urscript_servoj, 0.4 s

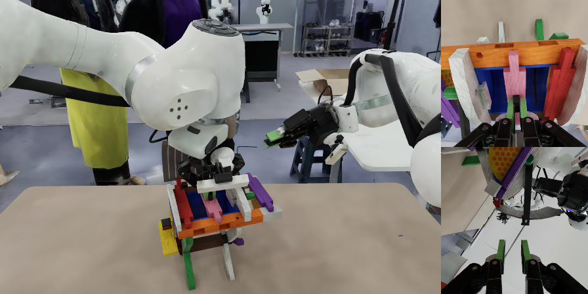R joints 9 48 -13 -61 81 65 124, 637 -124 234, -45 88 -16, -53 -11 84, 25. L joints -20 4 -25 -110 18 121 111, 475 18 192, 25 8 -97, -30 95 1, 9. Camera -90 -28 567, 90 3 -44, 3 -100 -2
servoj([0.1484, 0.8431, -0.2324, -1.0614, 1.4094, 1.1409, 2.1674]) # right
rq_move(183) # right
servoj([-0.3436, 0.0760, -0.4415, -1.9154, 0.3193, 2.1110, 1.9392]) # left
rq_move(229) # left

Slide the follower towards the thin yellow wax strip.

rq_move(184) # right
servoj([-0.3365, 0.0561, -0.4387, -1.9389, 0.3092, 2.1194, 1.9499]) # left
rq_move(254) # left
